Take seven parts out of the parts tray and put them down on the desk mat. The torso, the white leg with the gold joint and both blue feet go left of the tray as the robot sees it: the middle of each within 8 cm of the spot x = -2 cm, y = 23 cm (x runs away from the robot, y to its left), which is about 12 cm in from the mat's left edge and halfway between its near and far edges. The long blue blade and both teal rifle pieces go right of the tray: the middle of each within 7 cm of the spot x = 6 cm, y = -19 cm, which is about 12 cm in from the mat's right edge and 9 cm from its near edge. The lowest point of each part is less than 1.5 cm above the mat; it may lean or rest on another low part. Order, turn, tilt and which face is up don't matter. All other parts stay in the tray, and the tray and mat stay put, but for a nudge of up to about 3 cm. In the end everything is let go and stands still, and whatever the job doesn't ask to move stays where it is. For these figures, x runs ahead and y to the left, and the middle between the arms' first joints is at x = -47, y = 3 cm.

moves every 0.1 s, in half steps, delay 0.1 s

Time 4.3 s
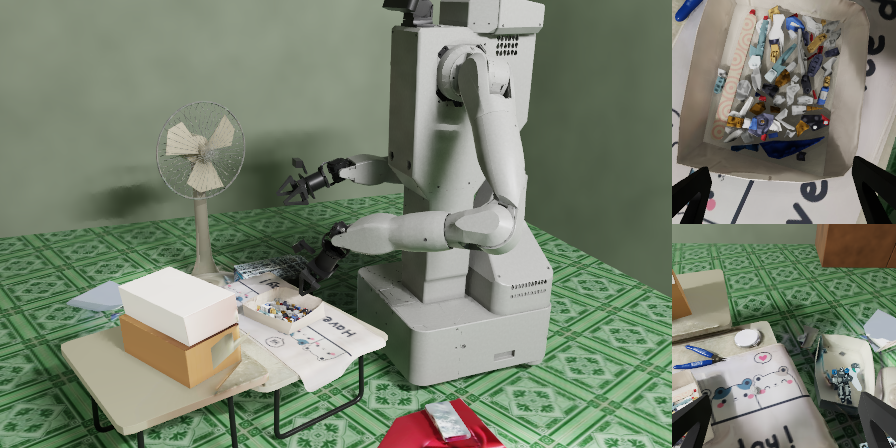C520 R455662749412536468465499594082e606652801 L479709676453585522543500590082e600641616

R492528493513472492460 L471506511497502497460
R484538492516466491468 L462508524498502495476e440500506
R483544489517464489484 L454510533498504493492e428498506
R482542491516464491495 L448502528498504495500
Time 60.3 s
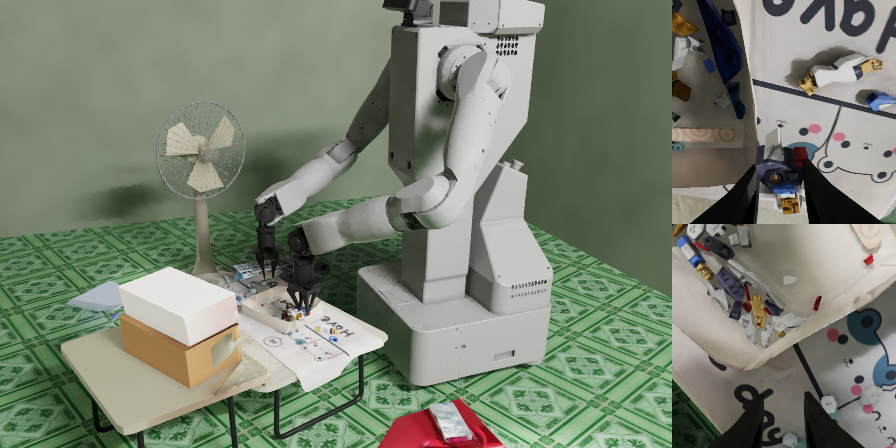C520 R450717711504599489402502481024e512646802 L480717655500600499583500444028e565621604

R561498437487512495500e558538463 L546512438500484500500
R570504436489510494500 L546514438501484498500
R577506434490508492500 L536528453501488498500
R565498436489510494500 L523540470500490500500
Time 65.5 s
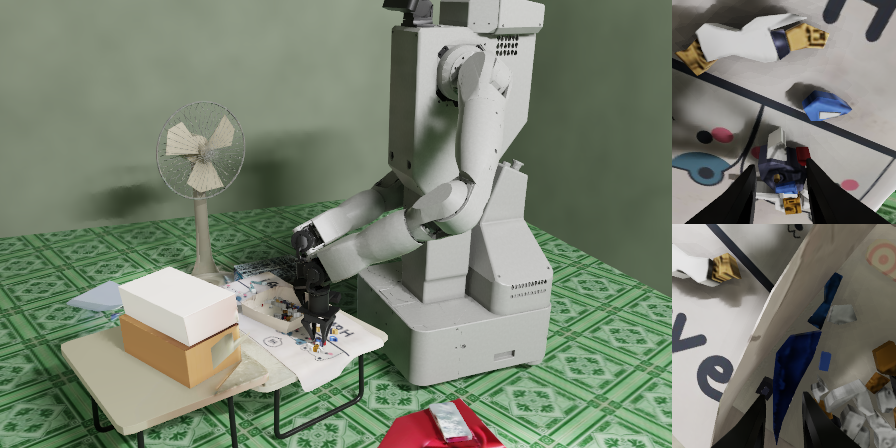C520 R480732682508594467401511509021e558661768 L488733642499600501590501457035e574623602

R503508499 L508502496
R501506498500500500495 L508502496
R501502498501500498492 L507502498
R502502501501500498493 L504502499
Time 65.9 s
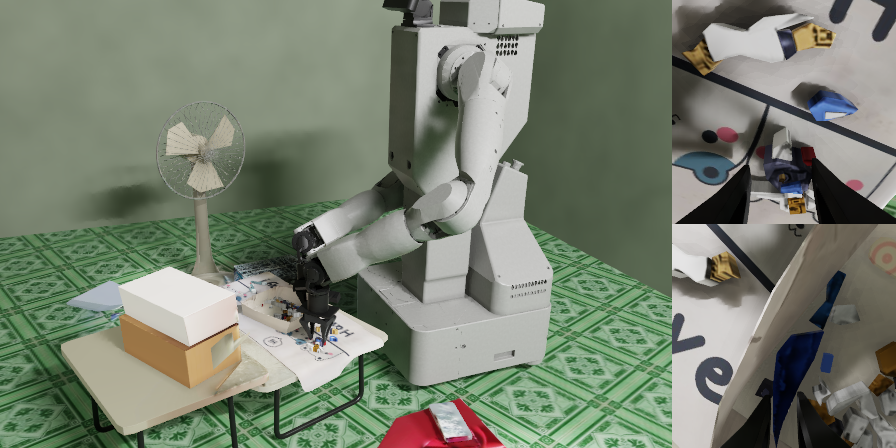C520 R480733682507594467401511510014e558661768 L488733642499600501590501457038e573624602

R502502501501500498494 L504502499
R501502503501500498495 L504502499
R502502501500500500495 L504502499
R502502501500500500506 L504502499
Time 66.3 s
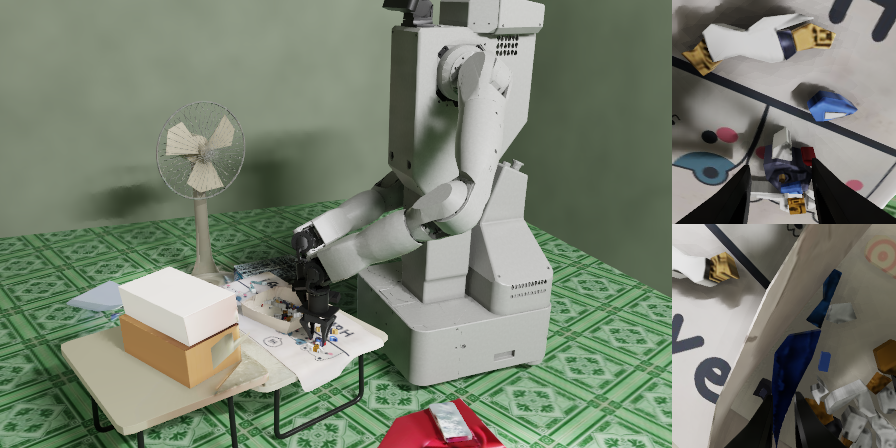C520 R480733682507594467401511510013e558661768 L488733642499600501590501457038e574624602

hold
hold
hold
R501490503 L503488499
R501480504 L503476499
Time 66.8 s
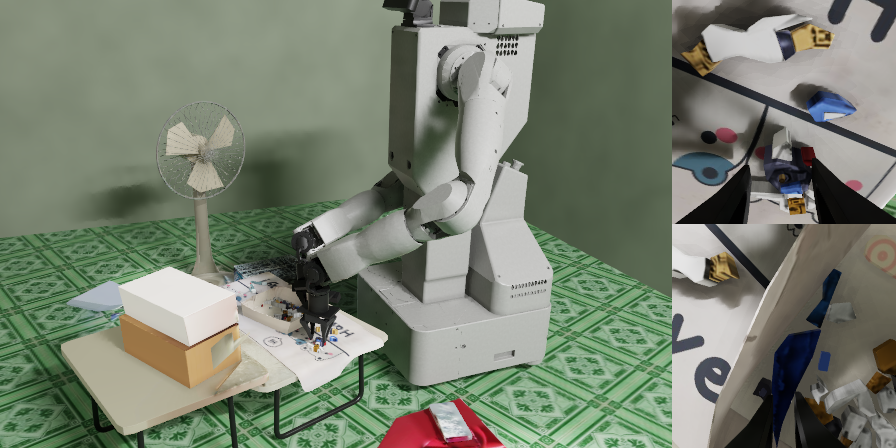C520 R480733682508594467401511510013e558661768 L488733642499600500590501457038e574623602

R495460507 L496456499504484501500
R487442508 L482434498509468503500
R470436523 L471422498511462506500
R463440538e489502519 L473422492510462508500
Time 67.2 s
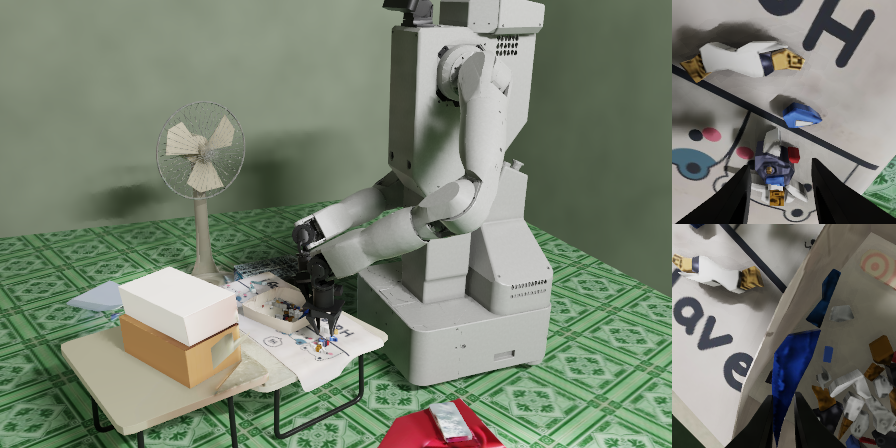C520 R482725682510594466401514509013e558661770 L492727643503600504595499469038e577622600

R460462545e496500511 L474450508509468505495
R464480542 L477476524507474505495
R472496547500502500500 L469492544507476505492
R470498561 L460488564509476505492
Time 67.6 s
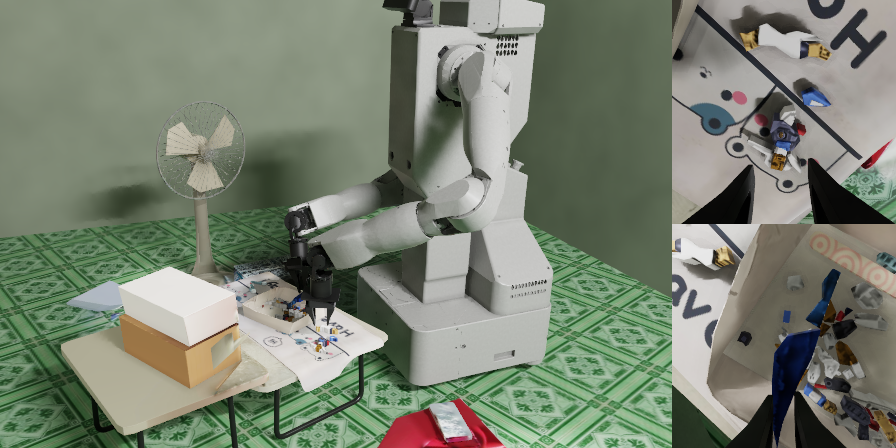C520 R475719689508594467401512510013e557661773 L491720643501600508600500491033e580621598

R455496573e494500523 L452486568509476505492
R450494575e494500521 L449482565508476507492
R457494567 L449482560508476507494
R466494558499500502500 L455486560509476505500
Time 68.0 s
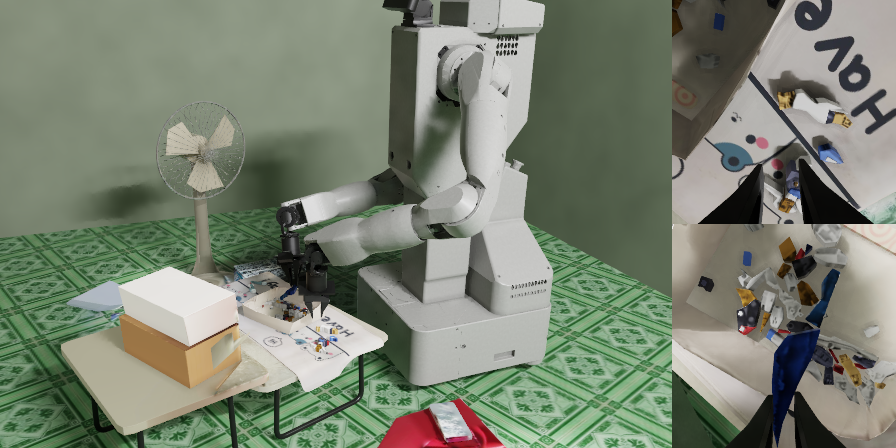C520 R468720703508594467401513511013e555662778 L486720655499599513600500507021e577626604

R459494566 L457488561509476505500
R454494575 L454486562507476505500
R455492573 L455486560507474505500
R456492569501502503500 L452484562508474507500
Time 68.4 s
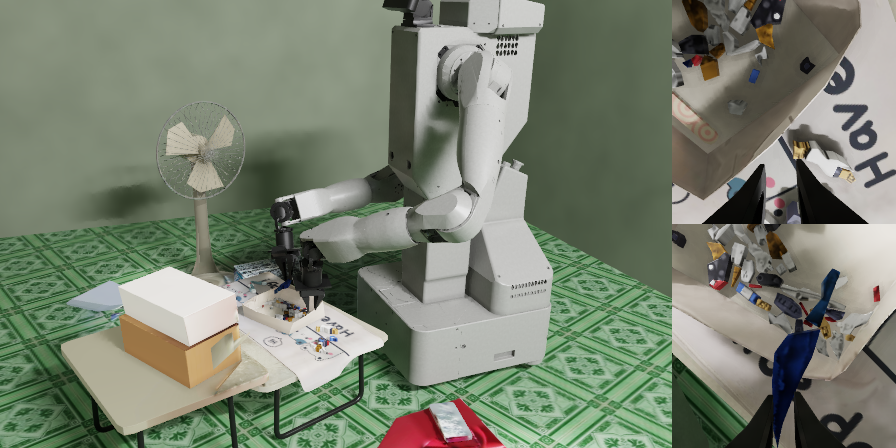C520 R461719717508594467402513512012e552661784 L481720668496598517597499526019e575633611

R454492569 L456484563508476507500
R454492569 L459488560507476505500
R456508565 L459488562508474503500
R457522561 L456484565509472505500
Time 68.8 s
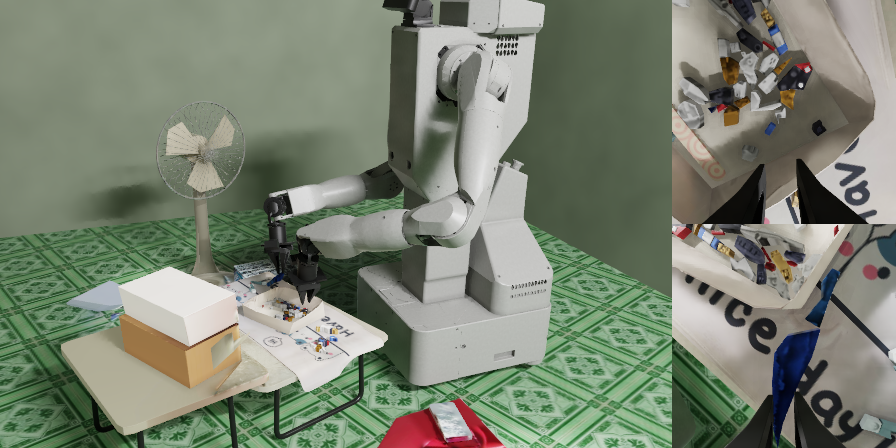C520 R455720728508594467402513513012e549661789 L477720677493598520592499540019e574638618

R462528552501502503500 L455484560509476505500
R475540534 L459490566509474503500
R485546514 L456494563507472505500
R493542502 L464492559507476505500
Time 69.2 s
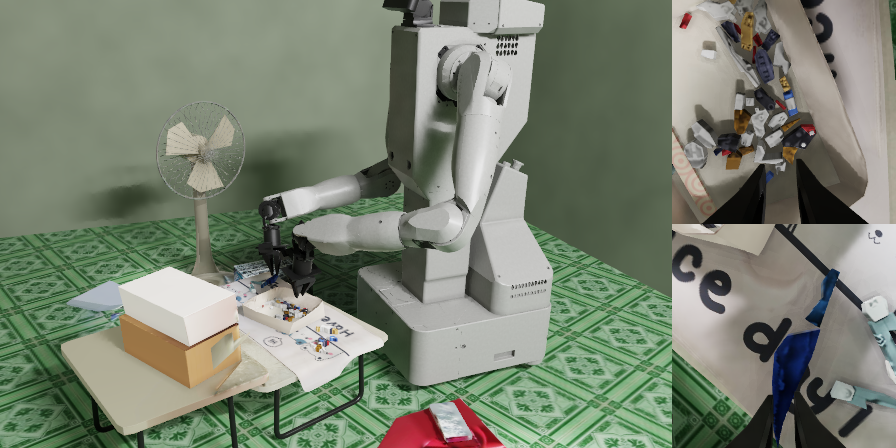C520 R449729738507595468402512514012e546660791 L471720689487596523581497558019e574646630

R493526495 L471502547508480503500
R492514493e488498498 L473512529506480502500
R489506494e489498502 L476512513503482503500
R494506500 L488512510501492503500
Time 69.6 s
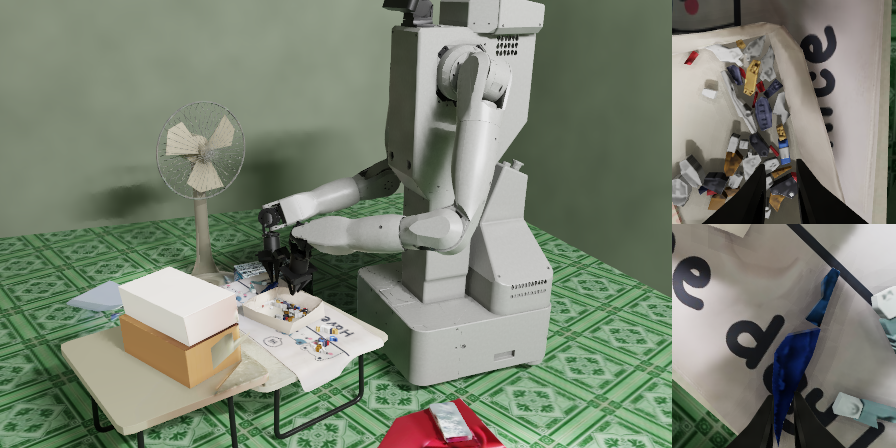C520 R449733737507594467402512514012e546660791 L468722695483595526574495567019e575651640

R497504503 L496512516
R497502503 L491508501
R497502503 L479498486
R497502503 L478496486499496504500e500506519
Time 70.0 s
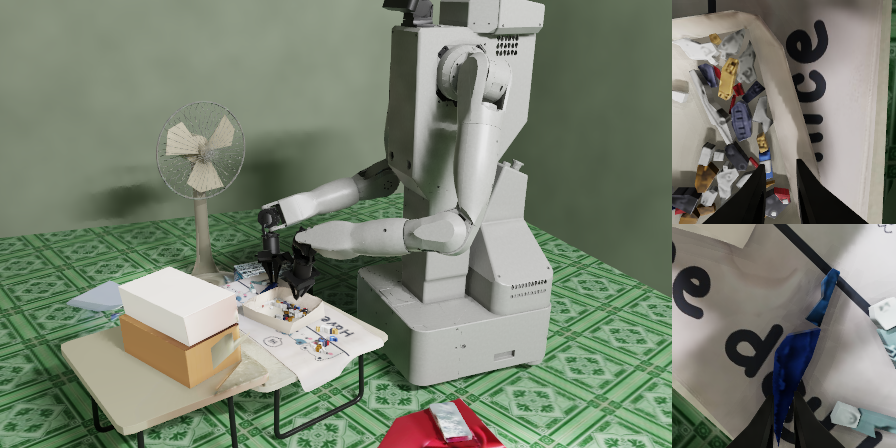C520 R449733736507594466402512514012e545660790 L471728698485595526574493567019e578654647

R497502503 L478498490499496504500e501508522
L484502498
R497502503 L488498504
L482490498
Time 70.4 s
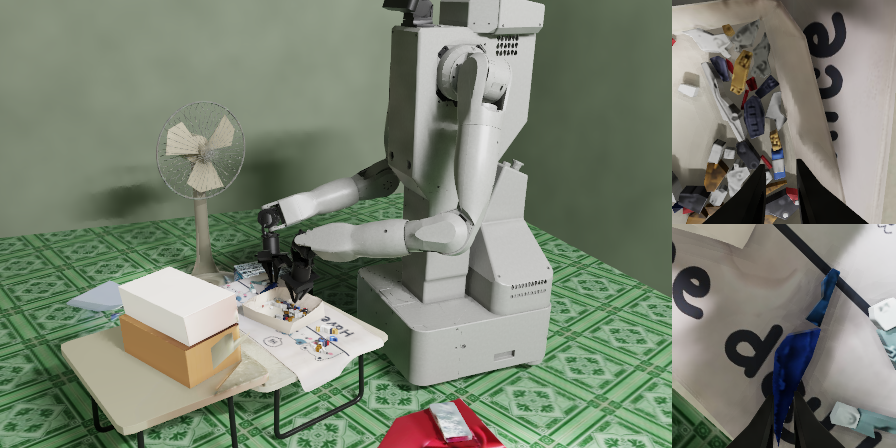C520 R449733736507594466402512513012e545660790 L470729697484595525573494568019e579655649

R499502504 L477484492
R499502504 L476484491500498506500
L477484492500498506500
R499502504 L477484492
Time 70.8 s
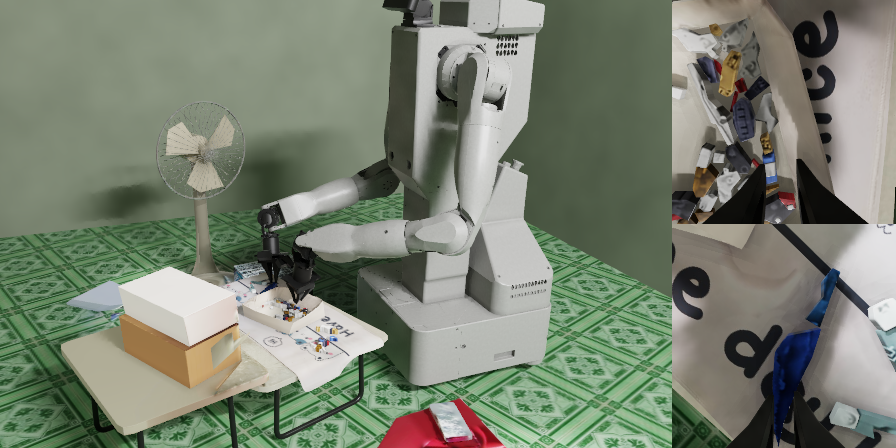C520 R449733736507594466402512513012e545660790 L471730697485595526574494567019e579655649

L483488494
L490492499
L491492501
L496494501
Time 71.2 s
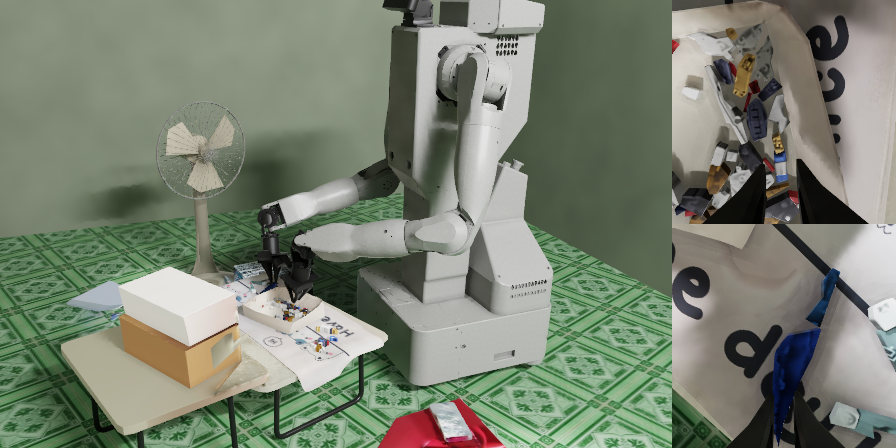C520 R449733736507594466402512513012e545660790 L469729696483595526573495568019e579655649

L496496499
hold
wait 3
L500512500500498500500
L499520497
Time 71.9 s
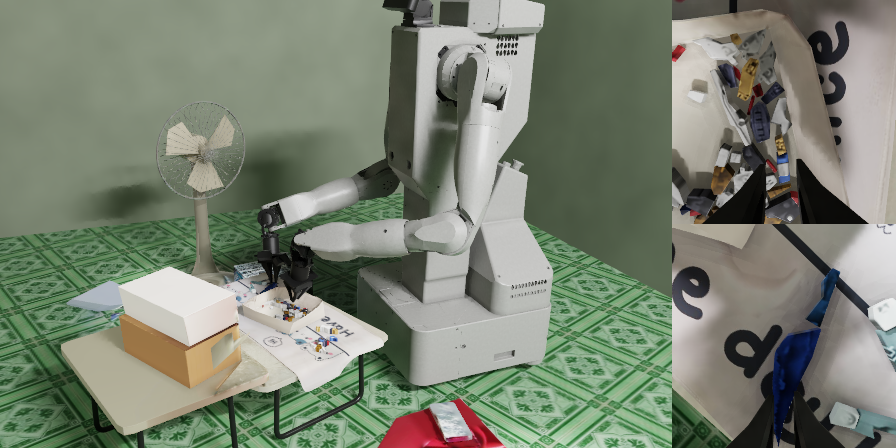C520 R449733736507594466402512513012e545660790 L468728696482595526573495568019e579655650

L502522501501496498500
L505518504
L507518505
L505518504e505508521
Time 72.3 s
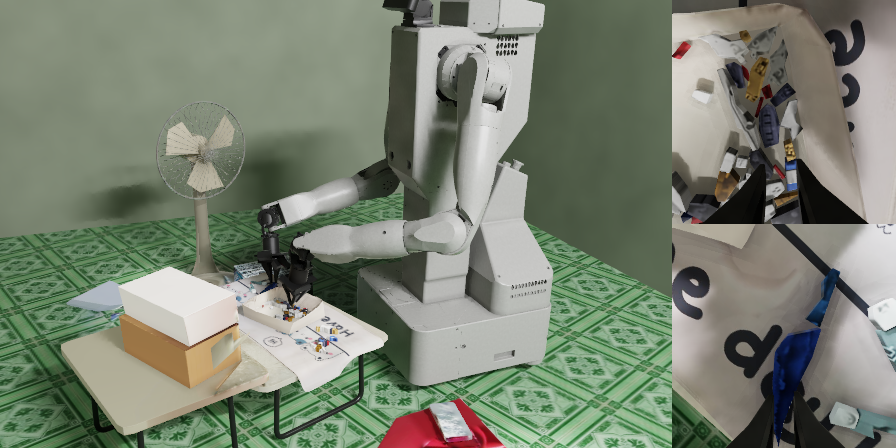C520 R449733736507594466402512513012e545660790 L467731696482595525572495570019e578656651

L504518501e507508522
L509518505
L509516510
L508512507
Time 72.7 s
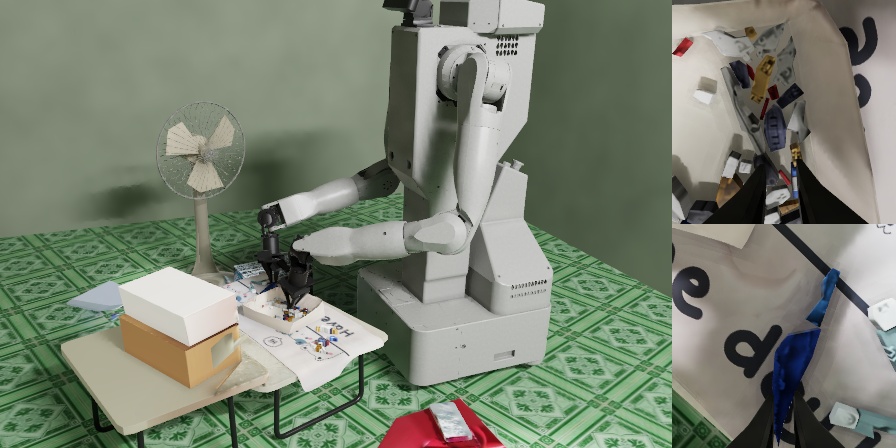C520 R449733736507594466402512513012e545660790 L467733695481595525571496570019e579657654

L505510504
L508508503
L508508503
L508508503
L508508503
L508508503
L506506502
L506506502
L506506502
L506506502
L506504502
L504504501
L504504501
L504504501
L506504502
L504504501
L504502501
L504502499
L504504499
L504502501
R499502502500502500514 L506490502
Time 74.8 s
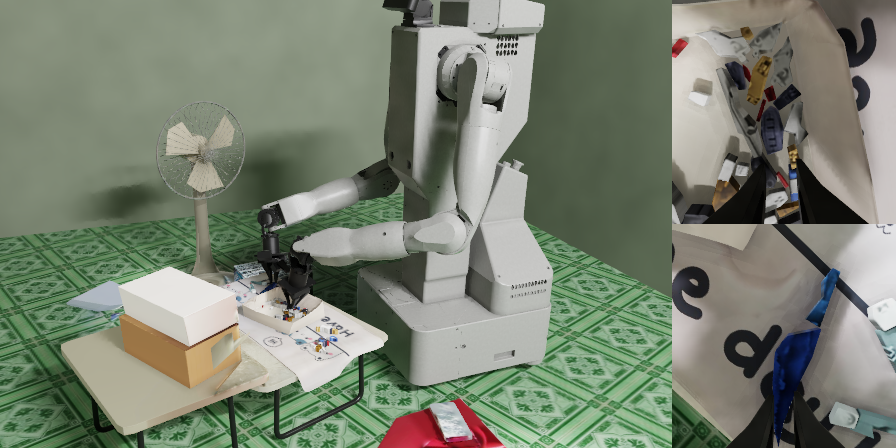C520 R449733736507594466402512513012e545660790 L467733696481595525571495570019e579657654

R499502502500502500511 L506478502
R502488501501500498507 L507480505
R503468492 L500486500
R493444508 L492494493
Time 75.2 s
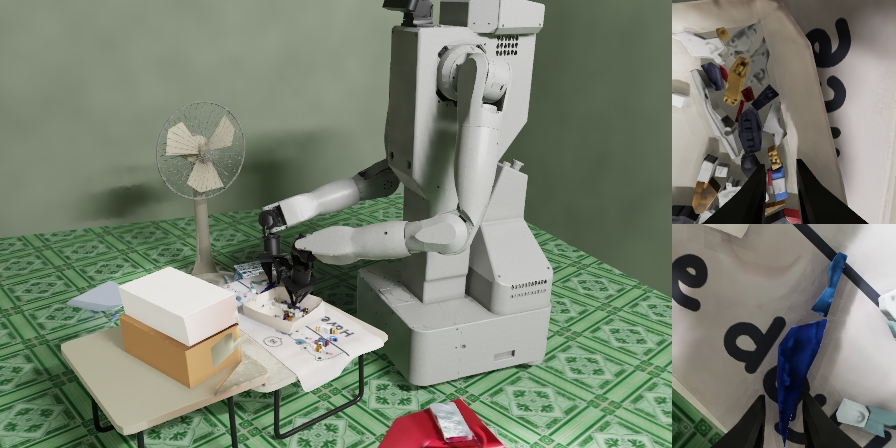C520 R450734737507594468402512514022e545660791 L469733698483595526572494569019e580657655

R491436518 L489498490e505504517
R491440524 L490498492e503506520
R495454526 L491502495
R500464519 L493500495
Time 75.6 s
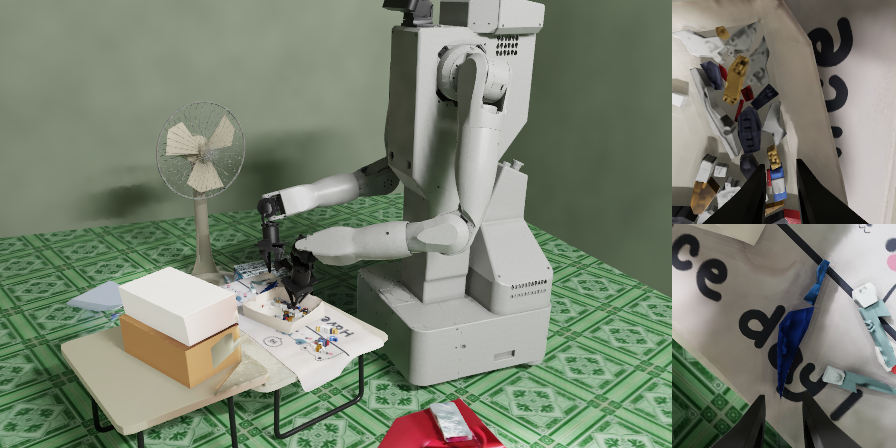C520 R449724741507594468402512513022e546660795 L469733698483595527572493569019e581658657

R500468513 L494500494
R497472509e494494528 L494500494
R495474507e492494529 L494500494e503504516
R495476509 L494502494e504506518
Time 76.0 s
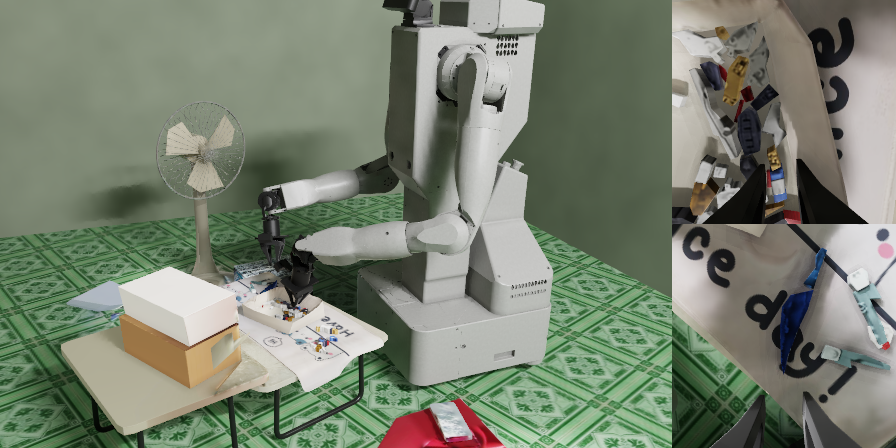C520 R449720744507594468402512513022e546659799 L469733698483595527572493569019e581658657

R495478507 L495504496
R499478504 L496502494
R499478504 L499504491
R497482501e492494523 L499502491e505504517
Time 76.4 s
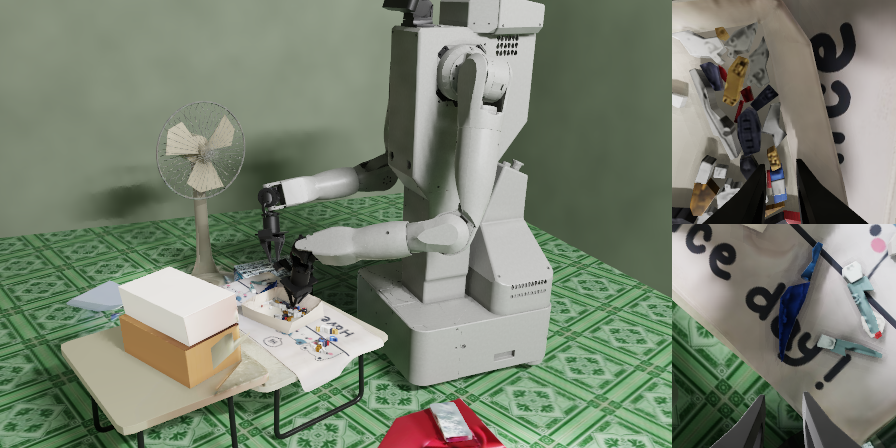C520 R449717746507595468402511513022e545658803 L468733698482595527572494569019e581658660

R496488499e491494518 L499502491e505504517
R496490501 L500504494
R494490498 L498502493
R496490494 L498502493
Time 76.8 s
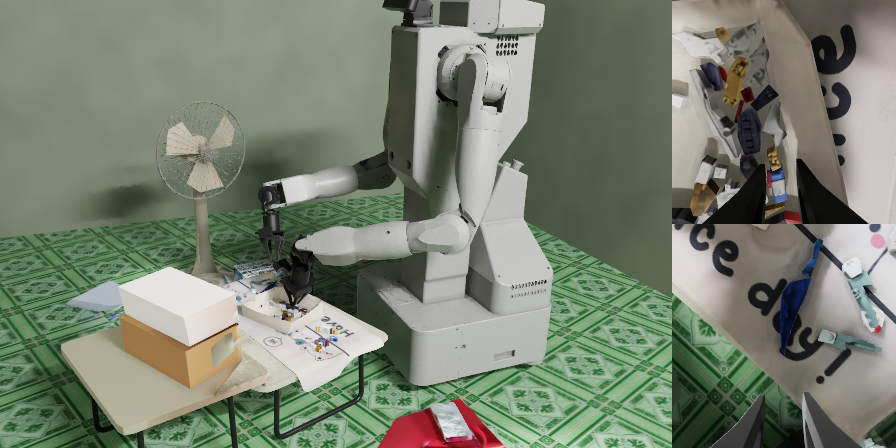C520 R449716747507594468402512513022e545658805 L468733699482595527572494570019e581659662

R496490494 L500500494
R498492495 L499500491
R499496497 L499502491
R499496497 L500500494
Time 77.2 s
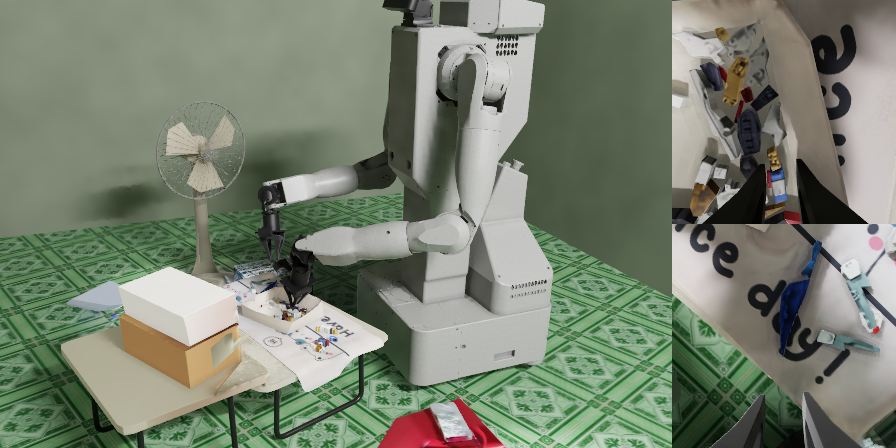C520 R449716746507594468402512514022e544658805 L468733699482595527572494569019e581659662

L498500493
L498500493
L501500492
L499502491
L498500493
L498502493498500499495
L497502490498500499495
L499502491
L500502494e504502508
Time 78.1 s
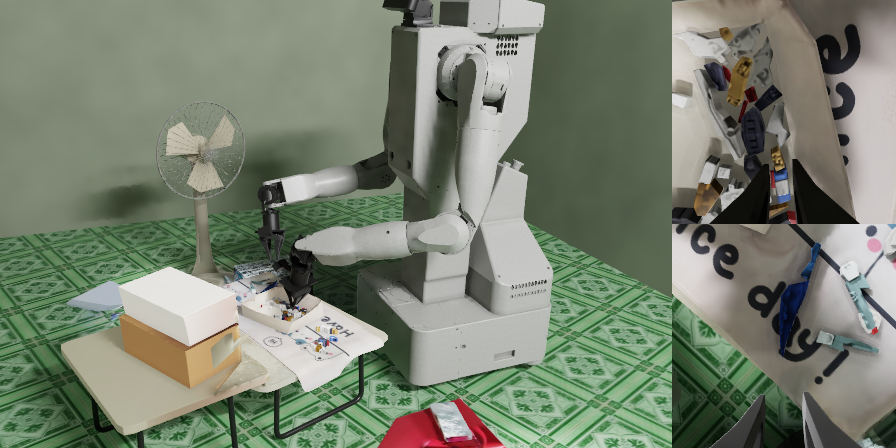C520 R449715746507594468402512514022e544658805 L468733698482595526572495570015e581659662

L500502494e504502508
L502502494
L500502494
L500502494
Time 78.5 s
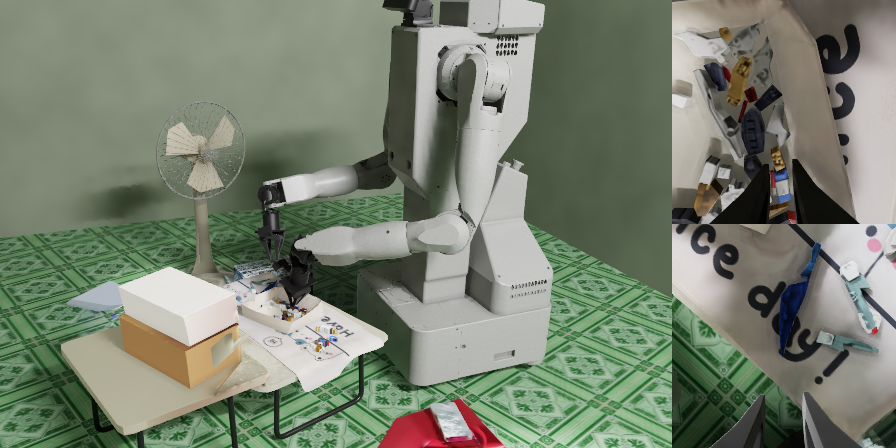C520 R449715746507594468402512514022e544658805 L468734698482595527572494569015e581659663

L502502494
L501502496
L501502496
L501502496
L501502496
L500502494
L499500496
L497502490
L494502487
L491502484499498502505
L487500483497498501505
L489502483e496502516
L490502481e497502520
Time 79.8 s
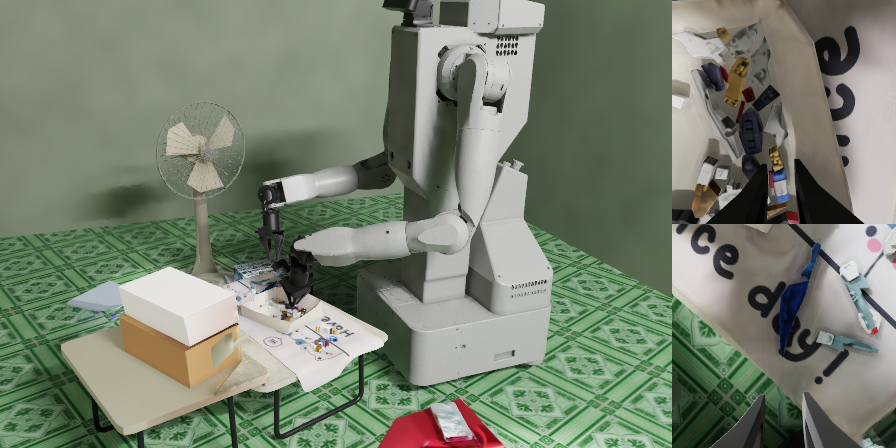C520 R449715746507594468402512514022e544658805 L467733698483595528572493569017e581659663

L493490485
L499478491
L499470491
L496464494
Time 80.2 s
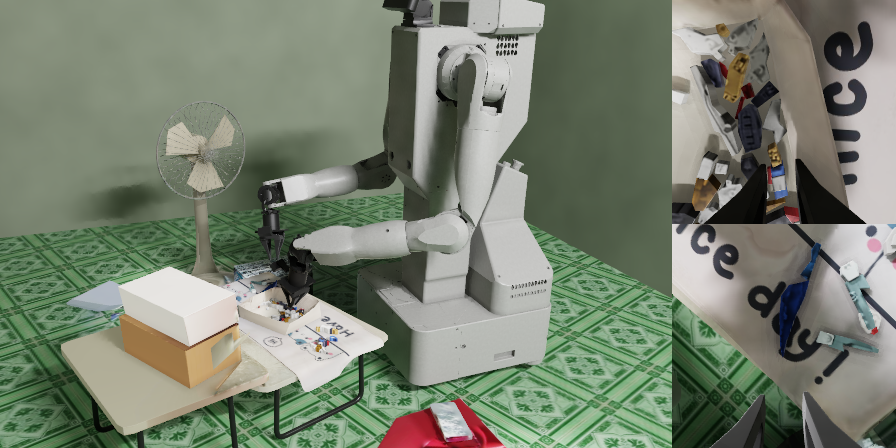C520 R449715746507594468402512514022e544658805 L467733696483595525571495570018e581659665

L494468504504494512500e530510530
L496476511506490519500e546514555
L508490524508488518500
L514494539509496510500
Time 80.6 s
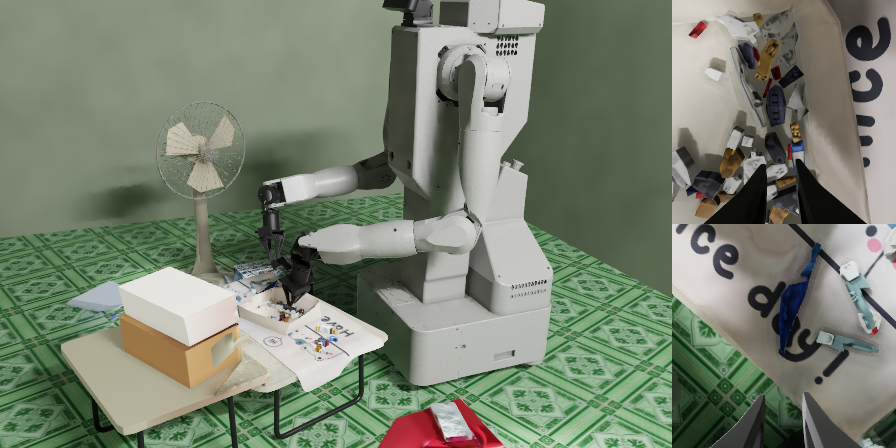C520 R449715746507594468402512514022e544658805 L468731694474594523567500575018e587661669

L499492525506498506500
L485490507502500505500e498502529
L481492500e494500530
L485492505
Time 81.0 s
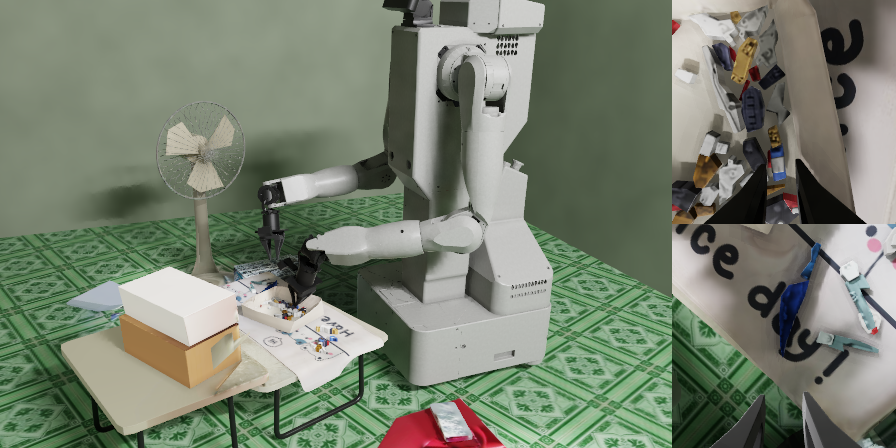C520 R449715746507594468402512514022e544658805 L469732696472593524566501575018e591662674

L493490514
L491486507
L488484504
L488484504
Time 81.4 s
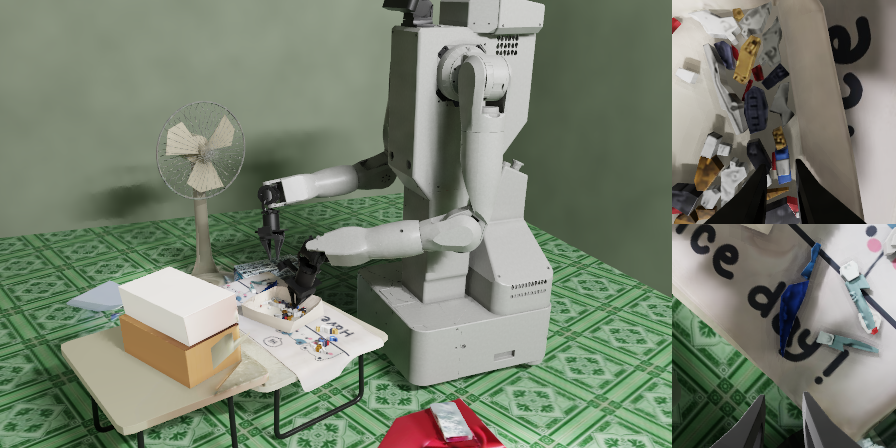C520 R449715746507594468402512514022e544658805 L469733696472593524566501575018e591662676

L488484504
L490486503
L492488504
L494492500
L496496499
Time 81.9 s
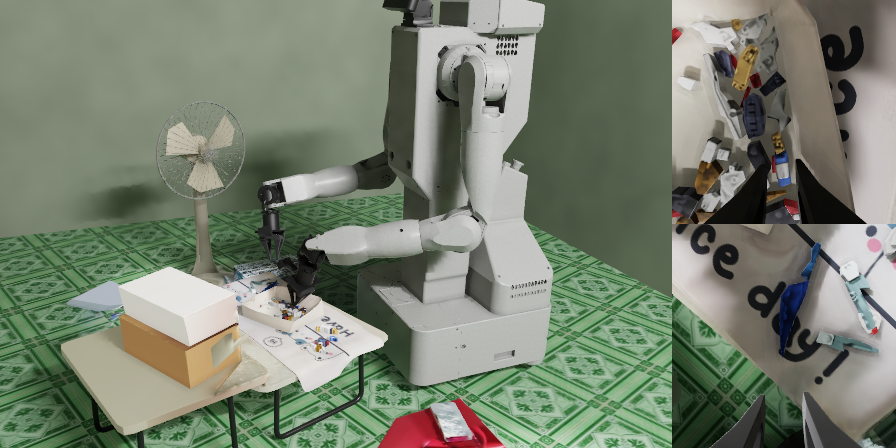C520 R449715746507594468402512514022e544658805 L469732697472593525567500574018e590662677

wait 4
L494500506500488500495
L489498513500480500495
L489498519502482501493
L498506529503490499500
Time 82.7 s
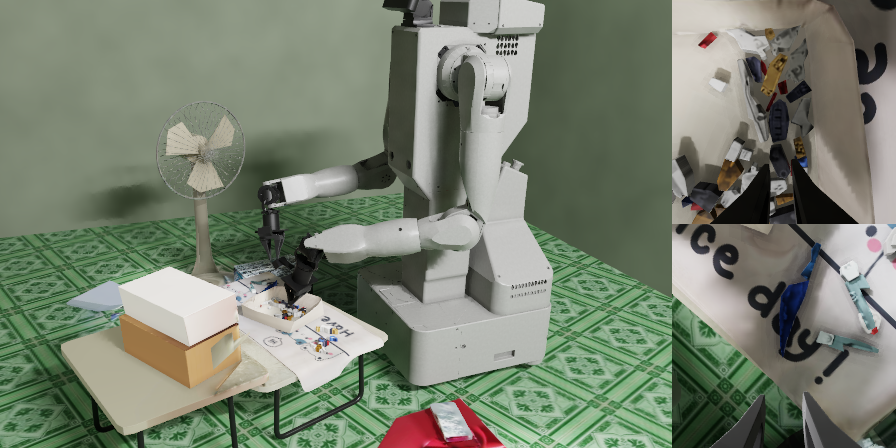C520 R449715746507594468402512514022e544658805 L465730697468592522560501580013e589661680

L500508519501490498500e501498545
L499508508499492497500e500498536
L498510506
L496510505
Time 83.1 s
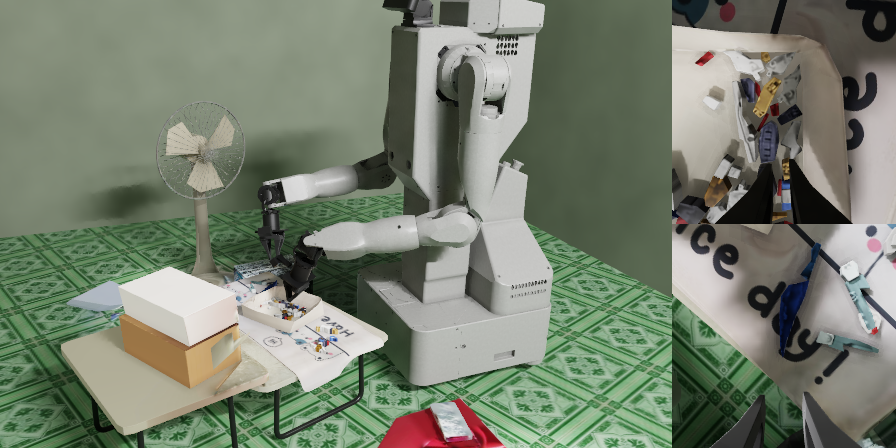C520 R449715746507594468402512514022e544658805 L464730700467592522555500583011e589661687

L497510497
L498504495
L499502496
L501502496
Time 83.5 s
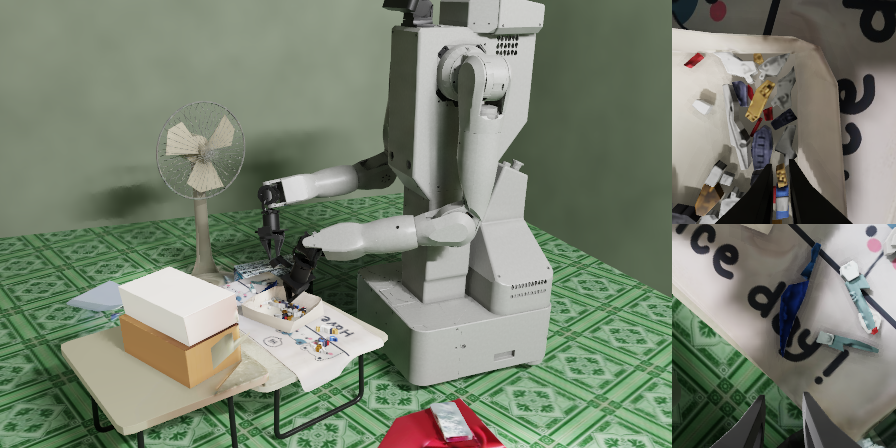C520 R449715746507594468402512514022e544658805 L464731701468592522556499583011e588661688

L501502498
L503504497
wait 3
L503508499
L503512497
L503512497
L505512498
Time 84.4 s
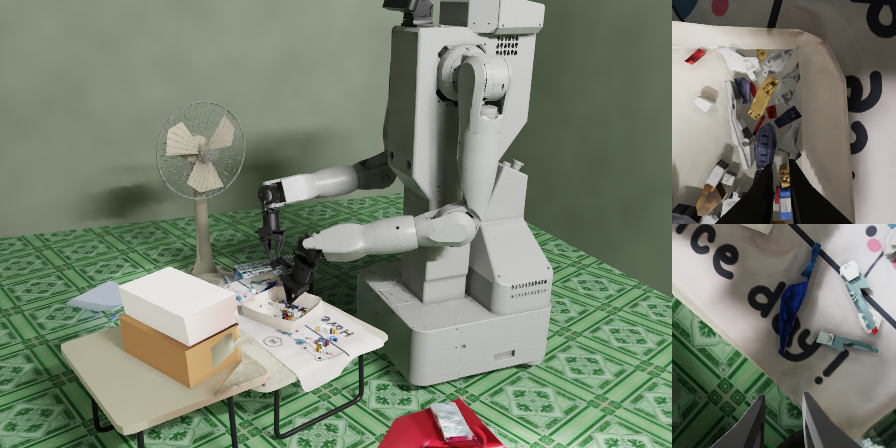C520 R449715746507594468402512514022e544658805 L464733700468592521556500583011e588661688

L505516498
L505514498
L506512500
L508510501
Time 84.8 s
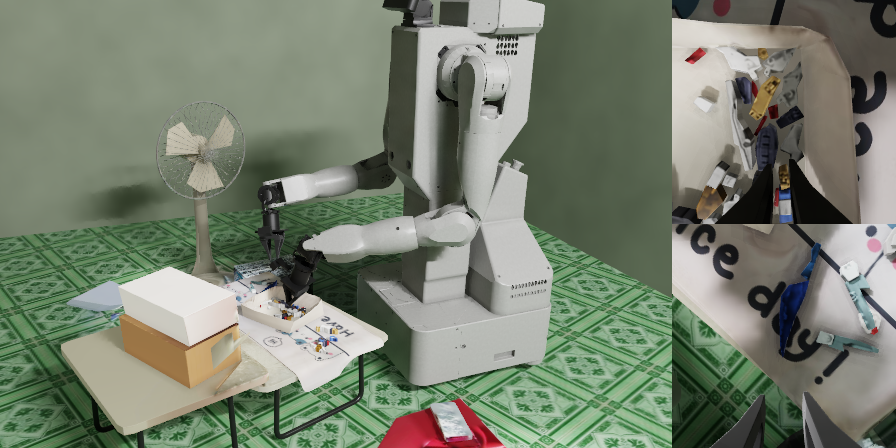C520 R449715746507594468402512514022e544658805 L464733700467592522556500583011e588661688

L508510501
L508510501
L508510501
L506510500
L506508500
L506508500
L506508500
L506508500
L506508500
L506508500
L506508500
L506508500
L506508500
L506508500
L508512501
L509516503
L509514503
L512514502
L512514502
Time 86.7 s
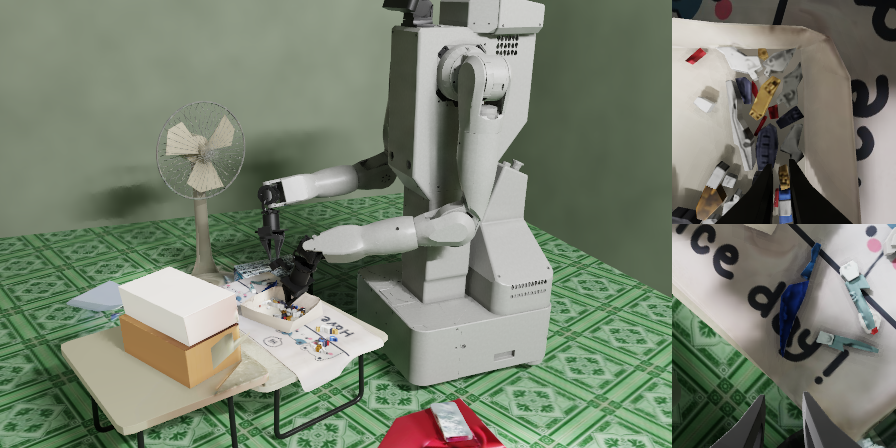C520 R449715746507594468402512514022e544658805 L463733700466592522555501583011e588661688

L512514502
L512514502
L512514502
L512512502
L512514502
L512514502
L512512502
L512512502
L512512502
L512512502
L512512502501500498495
L512514502501500498495
L513512505501500496495
L513512505501500496495
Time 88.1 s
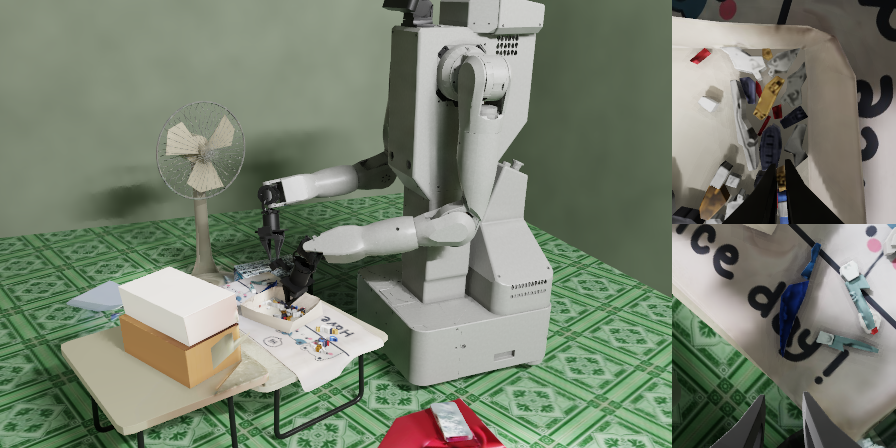C520 R449715746507594468402512514022e544658805 L463734699465591521555501583006e588661688

L514512503501500496495
L514512503501500496495
L514512503499500496506
L514512503
L514512503
L514514503
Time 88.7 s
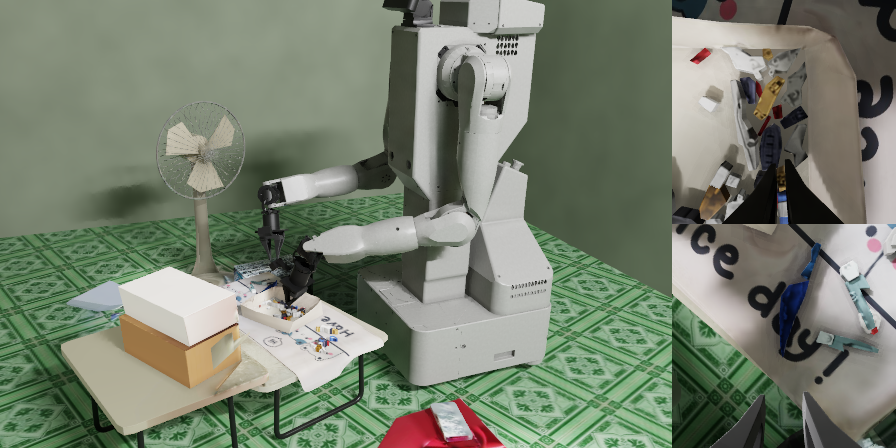C520 R449715746507594468402512514022e544658805 L463733699465591521555501583006e588661688

L514512503
L514512503
L514512503
L514512503
L514512503
L512512502
L514512503
L514512503
L514512503
L506500502
L500486500
L501472496
L499458491
